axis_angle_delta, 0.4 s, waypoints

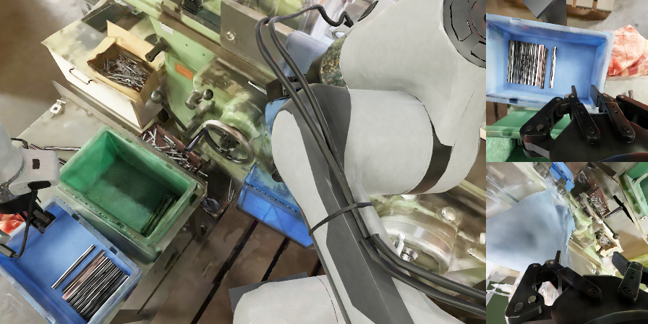R 350 -360 401, 48 2 -88, -1 100 2, 88. L 281 172 139, -17 11 -98, 66 75 -4, 30. Camera 45 -143 848, 39 -18 -90, -21 -97 11

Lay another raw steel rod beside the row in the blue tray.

left position: 15.6 4.7 1.6; rotation: 0.11 0.09 0.99 7.7; gripper: 3.0
